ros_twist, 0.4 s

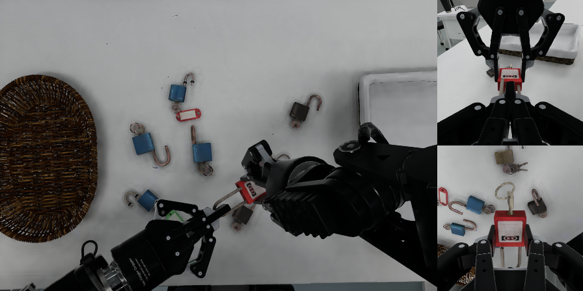R 312 -38 125, 0 34 -94, -86 -47 -17, 38. L 278 13 150, 51 -80 -31, -86 -48 -16, 0. Camera 311 5 703, 12 2 -99, 1 -100 -2

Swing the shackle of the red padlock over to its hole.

right_twist: {linear: {x: 0.000, y: 0.000, z: 0.000}, angular: {x: 0.00, y: 0.00, z: 0.00}}
right_gripper: {position: 0.000}
left_twist: {linear: {x: 0.022, y: 0.018, z: -0.024}, angular: {x: 0.00, y: 0.00, z: 0.00}}
left_gripper: {position: 0.000}
